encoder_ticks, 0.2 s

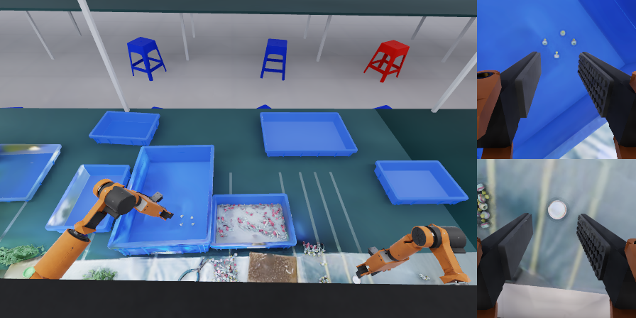R joints 101 -60 -92 -85 30 95 -11, 298 -475 97, 1 0 -100, 18 -98 0, 43. L joints -94 -83 120 -107 -10 85 2, 482 264 180, 31 -22 -93, -57 -82 0, 35. Torso joints 160. Base. Camera 52 -2 971, 67 -1 -74, 1 -100 2
3195,1366,1001,1076,2390,3131,1925,43,976,1103,3417,831,1939,3014,2072,35,160,0,0,2048

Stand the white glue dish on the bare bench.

done
